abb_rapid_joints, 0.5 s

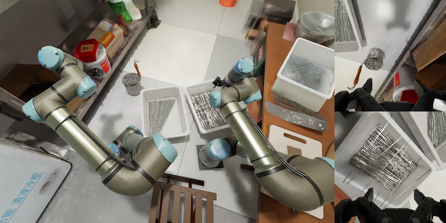R joints -75 -58 -127 -71 85 52, 355 -376 304, 27 -1 -96, 58 80 15, 87. L joints -44 -52 -110 -85 69 42, 375 367 469, 50 2 -86, -2 100 2, 88. Camera -189 -9 1101, 46 -2 -89, -5 -100 0
T_ROB_R: MoveAbsJ [-75.2,-57.6,-126.6,-71.4,84.9,52.0], vmax, fine, tool0;
T_ROB_R: g_MoveTo 87.0;
T_ROB_L: MoveAbsJ [-43.7,-52.4,-110.1,-84.9,69.2,42.1], vmax, fine, tool0;
T_ROB_L: g_MoveTo 87.6;

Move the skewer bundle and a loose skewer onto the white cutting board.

T_ROB_R: MoveAbsJ [-79.0,-61.8,-138.9,-66.9,88.6,81.1], vmax, fine, tool0;
T_ROB_R: g_MoveTo 87.6;
